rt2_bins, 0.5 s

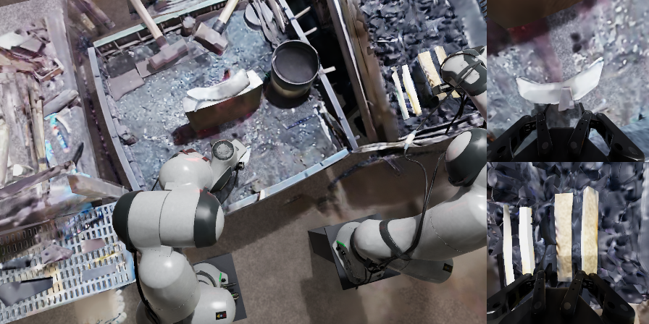R 463 -757 266, 14 -5 -99, -1 -100 5, 52. L 409 107 59, -1 1 -100, -23 -97 -1, 66. Camera 198 92 1304, 18 -5 -98, -25 -97 0

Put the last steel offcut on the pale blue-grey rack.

0 128 128 135 128 128 128 107 128 128 120 128 128 128 69
